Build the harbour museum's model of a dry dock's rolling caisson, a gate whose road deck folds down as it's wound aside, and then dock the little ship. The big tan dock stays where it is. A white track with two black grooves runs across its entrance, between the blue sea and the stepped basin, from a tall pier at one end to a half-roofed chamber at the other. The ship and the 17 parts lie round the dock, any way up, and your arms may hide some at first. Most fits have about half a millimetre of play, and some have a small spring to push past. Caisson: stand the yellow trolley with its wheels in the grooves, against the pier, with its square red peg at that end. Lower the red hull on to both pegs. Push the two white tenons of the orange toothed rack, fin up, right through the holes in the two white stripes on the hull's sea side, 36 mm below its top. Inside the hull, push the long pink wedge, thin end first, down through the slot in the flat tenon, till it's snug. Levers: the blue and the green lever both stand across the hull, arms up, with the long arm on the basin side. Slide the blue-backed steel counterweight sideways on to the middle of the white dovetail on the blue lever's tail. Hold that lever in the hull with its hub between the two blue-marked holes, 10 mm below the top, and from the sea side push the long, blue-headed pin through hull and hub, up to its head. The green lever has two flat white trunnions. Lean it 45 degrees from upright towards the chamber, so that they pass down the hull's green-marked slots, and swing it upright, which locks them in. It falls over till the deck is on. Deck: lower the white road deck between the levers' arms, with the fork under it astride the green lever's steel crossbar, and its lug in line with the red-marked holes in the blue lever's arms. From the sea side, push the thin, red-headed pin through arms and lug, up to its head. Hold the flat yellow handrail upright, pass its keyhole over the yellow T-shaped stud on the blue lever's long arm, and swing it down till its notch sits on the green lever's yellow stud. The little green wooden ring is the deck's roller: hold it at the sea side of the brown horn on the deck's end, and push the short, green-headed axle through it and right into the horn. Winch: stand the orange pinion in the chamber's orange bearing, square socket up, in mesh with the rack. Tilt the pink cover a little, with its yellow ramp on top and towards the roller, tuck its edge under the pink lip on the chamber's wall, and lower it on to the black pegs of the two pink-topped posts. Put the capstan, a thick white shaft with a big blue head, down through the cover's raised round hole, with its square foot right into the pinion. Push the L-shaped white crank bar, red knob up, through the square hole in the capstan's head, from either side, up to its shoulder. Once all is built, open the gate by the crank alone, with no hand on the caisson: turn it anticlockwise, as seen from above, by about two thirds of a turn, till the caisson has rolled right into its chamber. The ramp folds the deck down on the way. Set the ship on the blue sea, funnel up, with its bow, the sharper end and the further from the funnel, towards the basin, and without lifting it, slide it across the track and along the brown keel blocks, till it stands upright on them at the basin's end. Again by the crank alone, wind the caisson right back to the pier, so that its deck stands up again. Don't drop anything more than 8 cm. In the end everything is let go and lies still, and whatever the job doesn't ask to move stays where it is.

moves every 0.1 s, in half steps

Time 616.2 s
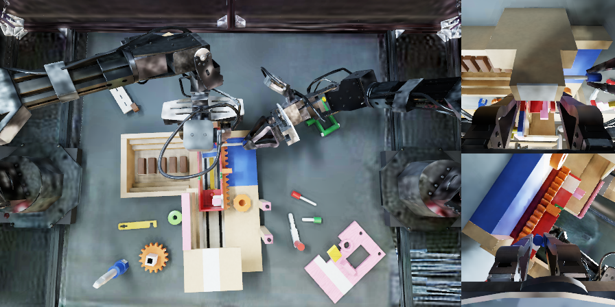C584 R509653273412524459502416446013 L488647270501584446600502503044

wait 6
R500500500
R498500501
R496500499501500502490
R496498499
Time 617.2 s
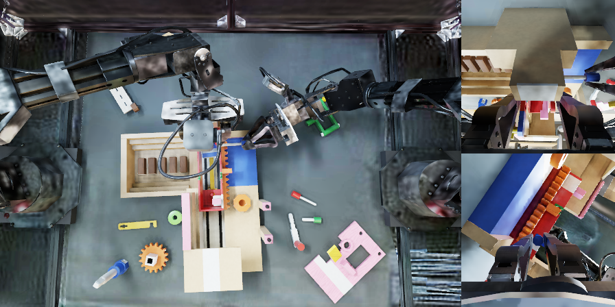C584 R509653273412524459502416446013 L488647270501584446600502503044

R496500501
R496498501
R496498501
R494500502
R496502499
R496500499
R496500499
R496498499
R496498499
R496498499
R496498499
R496498499
R496498499
R496498499
R496500499
R496498499
R496498499
R496498499
R496498499
R494498500
R494498500
R494498500
R491498499
R491498499
R491498499
R491498499
R491498499
R491500499
R491500499
R491498499
R492498501
R492498501
R491498499
R491498499
R492498501
R492498501
R491498499
R493498498
R491498499
R491498499
R491498499
R489498499 L500498500
R491498497
R491496499
R491498499 L502500499
R491498499 L502500499
R491498499
